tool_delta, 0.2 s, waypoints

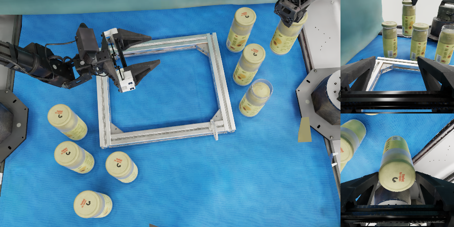R 282 577 442, 7 100 1, 67 -6 74, 55. L -58 626 372, 95 0 32, 32 -1 -95, 62. Camera 784, -1 95 32, 100 1 0

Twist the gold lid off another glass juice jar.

R504497429496500494485 L494503508500501501501
